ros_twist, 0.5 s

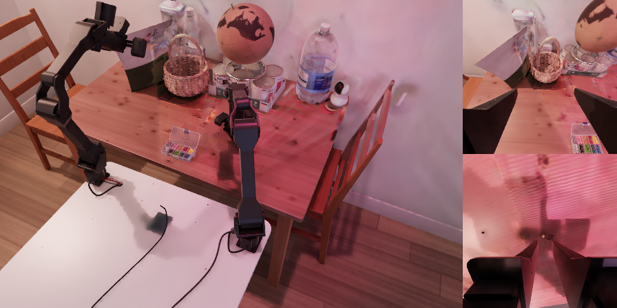R 380 -79 35, 1 0 -100, -27 -96 0, 20. L 356 326 355, 78 4 -63, 7 -100 2, 86. Camera -538 -499 1019, 62 30 -72, 43 -90 0

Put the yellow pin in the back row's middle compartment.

right_twist: {linear: {x: 0.004, y: 0.000, z: -0.040}, angular: {x: 0.00, y: 0.00, z: 0.00}}
right_gripper: {position: 0.020}
left_twist: {linear: {x: 0.000, y: 0.000, z: 0.000}, angular: {x: 0.00, y: 0.00, z: 0.00}}
left_gripper: {position: 0.086}
